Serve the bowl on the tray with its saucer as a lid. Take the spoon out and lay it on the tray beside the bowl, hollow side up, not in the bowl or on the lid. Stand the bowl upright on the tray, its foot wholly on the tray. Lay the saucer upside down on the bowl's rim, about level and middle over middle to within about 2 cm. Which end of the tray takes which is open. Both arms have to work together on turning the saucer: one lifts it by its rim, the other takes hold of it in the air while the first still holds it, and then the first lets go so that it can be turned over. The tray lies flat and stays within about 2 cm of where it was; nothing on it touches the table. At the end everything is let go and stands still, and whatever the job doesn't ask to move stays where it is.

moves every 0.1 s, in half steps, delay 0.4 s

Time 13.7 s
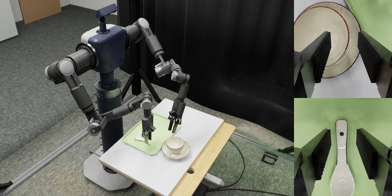C534 R502823602502600498444500417032e428773588 L538803600475589463450521584029e543741710

R554508368538514474500e459500428 L495514496500500500477
R553508366538514474500 L496506498500500500477
R551506375537514476500 L500502500500500500487e508490502
R552504379537512476500 Le511490502
R538502412528510484500 L504500502
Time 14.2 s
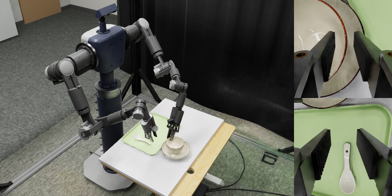C534 R514808584528592529445540427032e424771577 L536816598475590463450520584014e541743709

R523500441518508491500
R511498476508502494500
R502500492
hold
hold
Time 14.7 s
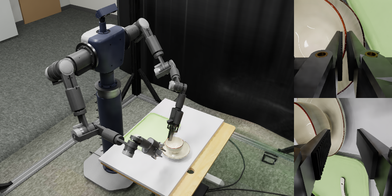C534 R525810560546574549449567445032e423767566 L536816598475590463450520584005e542742709

hold
L500490500
L500480500
L506450501500512500496
L511426505500524500496
L514422539499546498496
L504430574498564501496
